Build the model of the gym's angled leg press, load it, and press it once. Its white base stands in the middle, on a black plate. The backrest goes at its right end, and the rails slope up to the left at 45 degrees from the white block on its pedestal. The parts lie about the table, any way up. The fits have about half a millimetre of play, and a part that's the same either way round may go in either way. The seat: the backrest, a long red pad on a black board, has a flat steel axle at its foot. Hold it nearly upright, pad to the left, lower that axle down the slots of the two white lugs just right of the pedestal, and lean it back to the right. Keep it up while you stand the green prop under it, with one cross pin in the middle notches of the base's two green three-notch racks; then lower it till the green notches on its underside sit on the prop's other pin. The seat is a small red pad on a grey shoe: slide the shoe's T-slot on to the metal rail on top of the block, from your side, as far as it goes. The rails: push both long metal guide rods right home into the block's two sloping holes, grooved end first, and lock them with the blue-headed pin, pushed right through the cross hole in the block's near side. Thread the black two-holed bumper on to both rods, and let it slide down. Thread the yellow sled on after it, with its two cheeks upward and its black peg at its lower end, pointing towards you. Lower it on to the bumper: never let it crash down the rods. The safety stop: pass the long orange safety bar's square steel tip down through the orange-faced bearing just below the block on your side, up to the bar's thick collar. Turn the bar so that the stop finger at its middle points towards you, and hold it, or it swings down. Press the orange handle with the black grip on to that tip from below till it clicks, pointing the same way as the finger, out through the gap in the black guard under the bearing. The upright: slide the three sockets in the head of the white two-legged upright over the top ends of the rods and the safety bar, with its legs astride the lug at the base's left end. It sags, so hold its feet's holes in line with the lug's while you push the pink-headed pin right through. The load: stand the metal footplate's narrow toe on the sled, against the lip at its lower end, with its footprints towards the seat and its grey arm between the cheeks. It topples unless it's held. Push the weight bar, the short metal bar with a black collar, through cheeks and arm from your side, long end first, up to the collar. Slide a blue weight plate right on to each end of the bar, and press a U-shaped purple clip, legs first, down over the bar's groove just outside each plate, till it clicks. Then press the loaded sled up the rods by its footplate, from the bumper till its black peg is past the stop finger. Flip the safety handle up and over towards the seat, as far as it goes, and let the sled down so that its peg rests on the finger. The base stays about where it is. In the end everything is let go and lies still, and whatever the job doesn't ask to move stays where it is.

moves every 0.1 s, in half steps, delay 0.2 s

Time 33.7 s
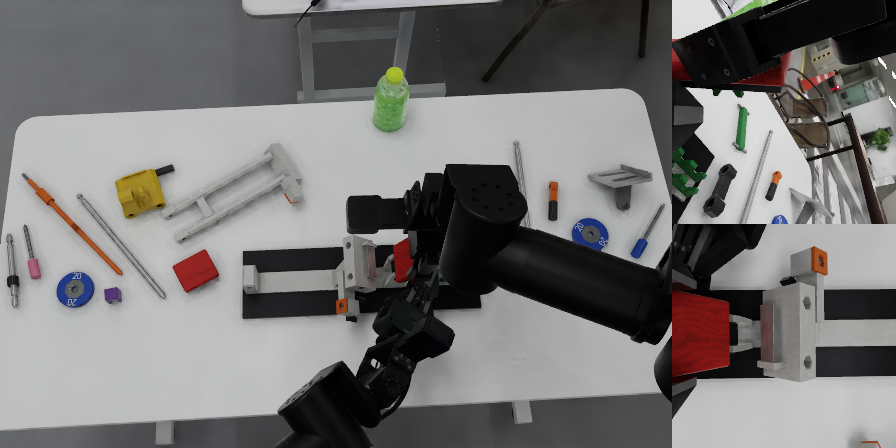C569 R535747336488599500497500600064e598670282 L543756332544524587580534450000e457718228

hold
hold
hold
hold
hold
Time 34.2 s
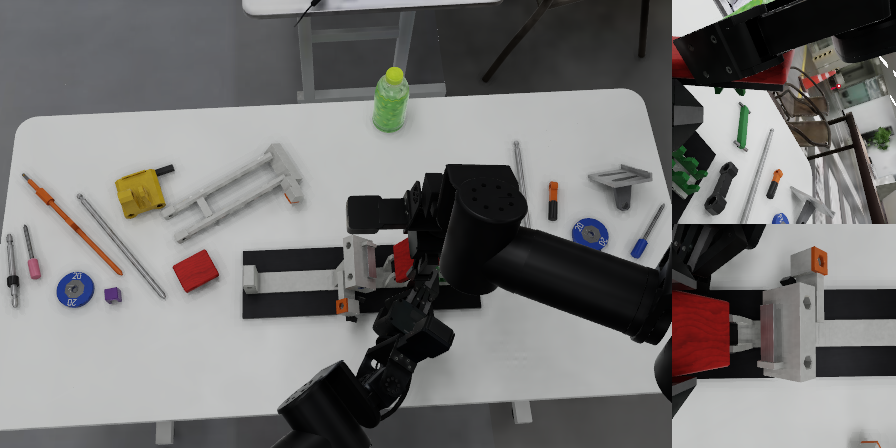C569 R535747336488599500497500600064e598670282 L543757332544524587580534450000e456718229

R500502500500500500514
R500500500500500500512
R500500500500500500510
hold
hold
